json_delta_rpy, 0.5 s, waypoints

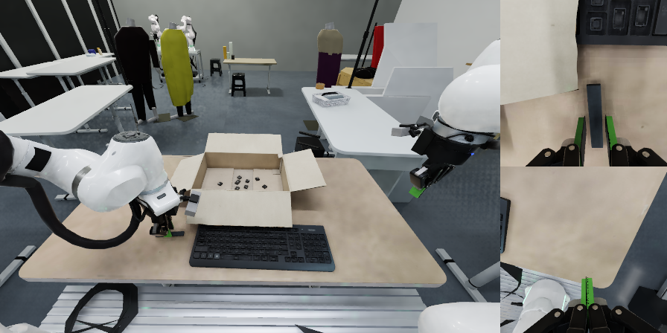R 314 -474 214, 0 0 -100, 34 -94 0, 0. L 312 235 28, 0 0 -100, -100 -7 0, 25. Camera -53 -23 574, 79 -1 -61, 0 -100 2

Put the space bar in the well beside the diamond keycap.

{"right": {"position": {"x": 0.0, "y": 0.2, "z": -0.1}, "rotation": {"roll": 0.1, "pitch": 0.0, "yaw": 0.0}}, "left": {"position": {"x": 0.5, "y": 0.1, "z": -11.5}, "rotation": {"roll": 0.1, "pitch": -0.2, "yaw": 0.0}}}
